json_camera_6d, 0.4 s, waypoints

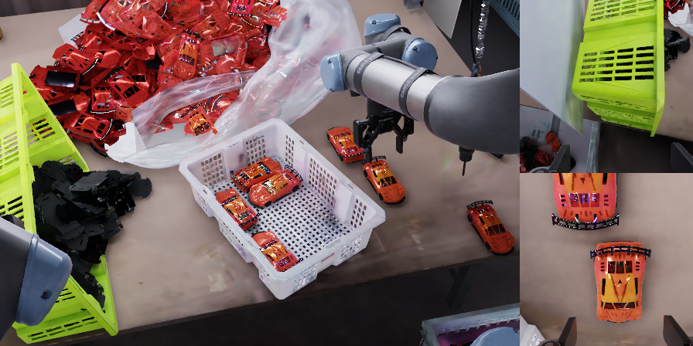R 290 -42 1416, 11 87 47, 94 -24 23, 77. L -384 111 814, -21 27 94, 90 -31 29, 87. Camera 1095, 0 -68 -73
{"right": {"position": [0.290, -0.042, 1.416], "rotation": [-0.316, -0.421, 0.851, 0.942, -0.244, 0.229], "gripper": 0.077}, "left": {"position": [-0.384, 0.111, 0.814], "rotation": [-0.370, -0.912, 0.177, 0.904, -0.310, 0.293], "gripper": 0.087}}

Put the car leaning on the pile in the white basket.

{"right": {"position": [0.295, -0.020, 1.434], "rotation": [-0.334, -0.407, 0.850, 0.935, -0.258, 0.243], "gripper": 0.078}, "left": {"position": [-0.384, 0.111, 0.814], "rotation": [-0.370, -0.912, 0.177, 0.904, -0.310, 0.293], "gripper": 0.087}}
